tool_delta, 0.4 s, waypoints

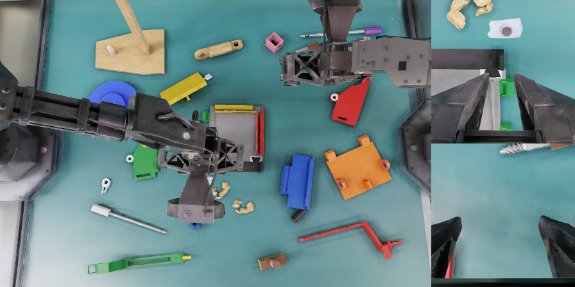R 145 719 312, -26 91 32, 97 23 11, 68. L -56 739 127, -1 100 0, -100 -1 3, 20. Camera 792, -4 97 22, 100 5 0

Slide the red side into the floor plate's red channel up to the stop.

R434578468459480539501 L500500500500500500499
